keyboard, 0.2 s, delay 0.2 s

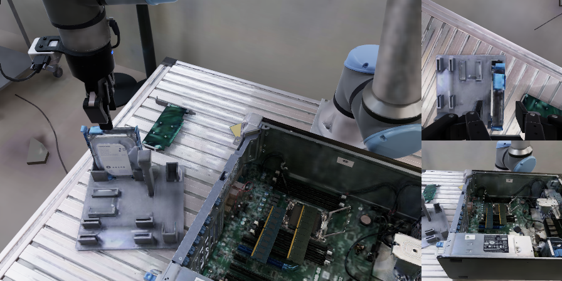R -197 518 506, 0 100 1, -3 -1 100, 47. Camera 725, 0 76 65, 100 0 0

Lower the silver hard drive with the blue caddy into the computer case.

> d2 f15 w1
